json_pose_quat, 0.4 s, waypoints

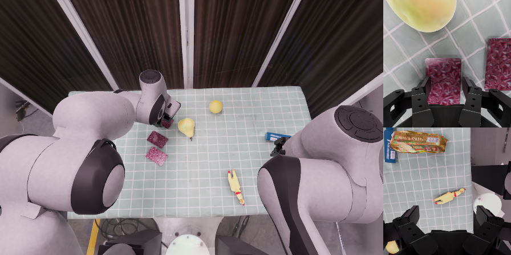R 330 -241 299, -2 0 -100, -100 -1 2, 85. L 594 159 22, -1 0 -100, -90 45 1, 48. Camera 193 -7 902, 39 3 -92, 7 -100 0
{"right": {"position": [0.330, -0.241, 0.299], "rotation": [0.005, 0.711, -0.703, -0.008], "gripper": 0.085}, "left": {"position": [0.594, 0.159, 0.022], "rotation": [0.005, 0.527, -0.850, -0.003], "gripper": 0.048}}

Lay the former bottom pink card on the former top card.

{"left": {"position": [0.517, 0.192, 0.036], "rotation": [0.000, 0.530, -0.848, -0.001], "gripper": 0.070}}
